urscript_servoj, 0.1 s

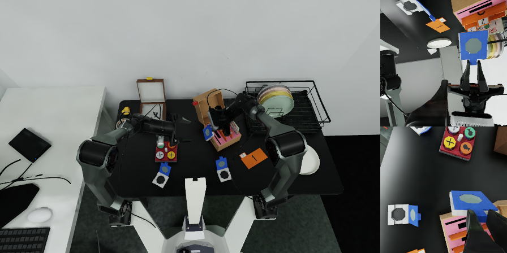R joints 15 100 -71 31 59 -105, 325 -112 230, 2 46 -89, 97 20 13, 15. L joints -18 101 -55 -82 58 -48, 292 8 266, 4 -90 -43, 99 -3 16, 76. Camera -167 10 1078, 51 -2 -86, -5 -100 -1
servoj([0.2662, 1.7488, -1.2391, 0.5487, 1.0285, -1.8245]) # right
rq_move(216) # right
servoj([-0.3073, 1.7658, -0.9575, -1.4322, 1.0149, -0.8325]) # left
rq_move(59) # left

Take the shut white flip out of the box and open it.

servoj([0.2479, 1.6417, -1.1494, 0.7079, 1.0209, -1.8753]) # right
rq_move(255) # right
servoj([-0.3081, 1.7660, -0.9575, -1.4328, 1.0138, -0.8310]) # left
rq_move(56) # left
